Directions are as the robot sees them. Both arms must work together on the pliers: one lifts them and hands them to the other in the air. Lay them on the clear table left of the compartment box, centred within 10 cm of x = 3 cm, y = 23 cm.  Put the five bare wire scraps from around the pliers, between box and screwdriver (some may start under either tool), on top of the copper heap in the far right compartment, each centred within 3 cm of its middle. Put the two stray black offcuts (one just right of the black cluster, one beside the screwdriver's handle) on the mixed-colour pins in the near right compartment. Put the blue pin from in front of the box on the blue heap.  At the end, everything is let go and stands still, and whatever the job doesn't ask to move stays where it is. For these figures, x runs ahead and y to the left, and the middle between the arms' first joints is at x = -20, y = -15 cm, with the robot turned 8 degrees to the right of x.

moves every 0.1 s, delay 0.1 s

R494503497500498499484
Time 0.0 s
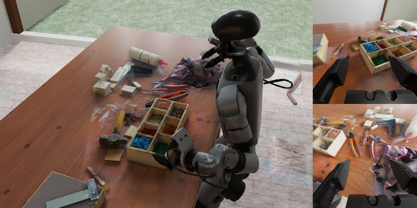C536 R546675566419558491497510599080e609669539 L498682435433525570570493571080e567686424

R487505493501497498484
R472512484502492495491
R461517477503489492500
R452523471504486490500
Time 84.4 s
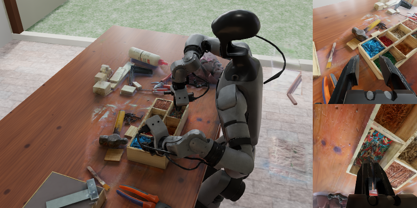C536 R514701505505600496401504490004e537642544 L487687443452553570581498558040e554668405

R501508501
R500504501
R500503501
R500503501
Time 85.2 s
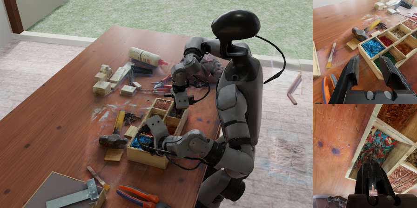C536 R514703505505600497400504491004e537644543 L487687443452553570581498558040e554668405

hold
R500500500500500500514
R500499500500500500513
R500491500498502500509
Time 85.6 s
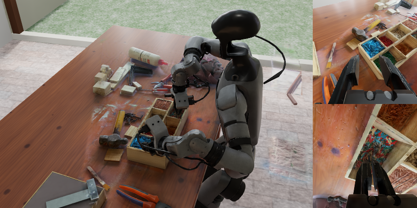C536 R514704505505600497400504491010e537644544 L487687443452553570581498558040e554668405

R500484501496505501500
R498471504487514503525
R497462506480521505525
R494459514475526507515
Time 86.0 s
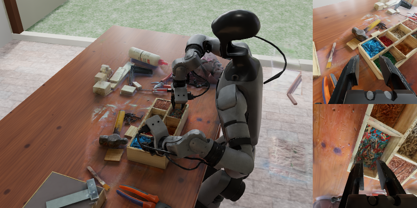C536 R513698508501599489400502502032e541643548 L487687443452553570581498558040e554668405

R492459517473527509500
R488464526472528510500
R486468529471527511500
R484474530474524511500
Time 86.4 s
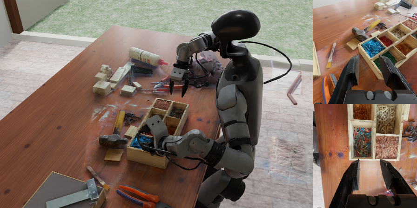C536 R512687518486591462407501537040e558645559 L487687443452553570581498558040e554668405

R482478529476522511500
R485483520483516509500
R488486515488511508500
R493489506494505505500
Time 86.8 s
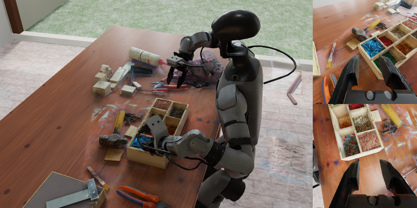C536 R508683529467578447420506559040e572648562 L487687443452553570581498558040e554668405

R496493503497502503500
R498494501
R499495500
R499496500
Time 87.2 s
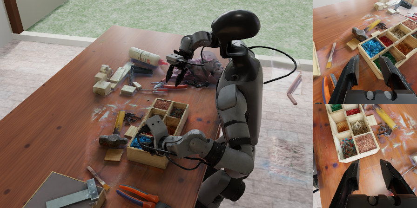C536 R507682530463576446421506562040e573648562 L487687443452553570581498558040e554668405

R499496500
R499497499
R500497499
R500498500
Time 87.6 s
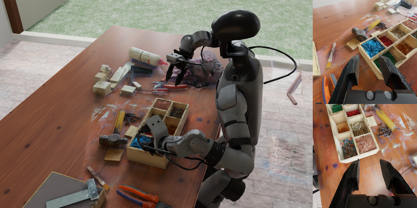C536 R507681530463575445421506561040e573648562 L487687443452553570581498558040e554668405

hold
hold
hold
hold
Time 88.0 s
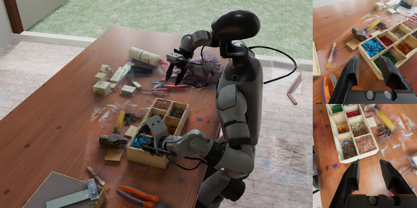C536 R507681530462575445421506562040e573648562 L487687443452553570581498558040e554668405

hold
hold
hold
hold
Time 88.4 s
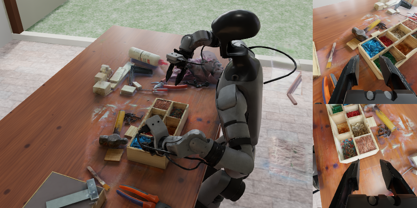C536 R507681530462575445421505562040e573648562 L487687443452553570581498558040e554668405

hold
hold
hold
hold
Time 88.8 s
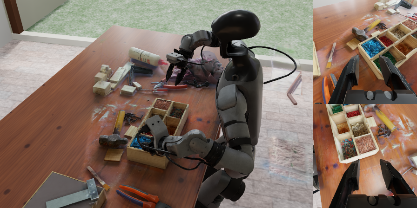C536 R507681530462575445421505562040e573648562 L487687443452553570581498558040e554668405

hold
hold
hold
hold
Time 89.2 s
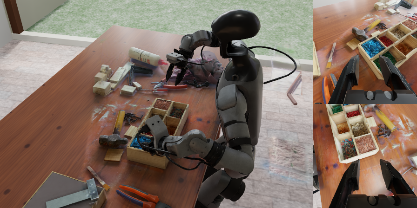C536 R507681530462575445421505562040e573648562 L487687443452553570581498558040e554668405

done
